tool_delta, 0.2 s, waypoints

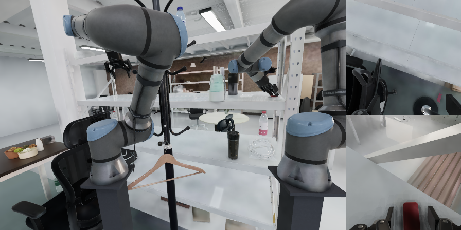R 678 141 1082, 69 72 10, 15 0 -99, 48. L -303 -34 987, 6 88 47, 99 -1 -12, 87. Camera 588, -1 21 98, 100 7 0

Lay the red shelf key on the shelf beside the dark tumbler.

R500501500500500500460
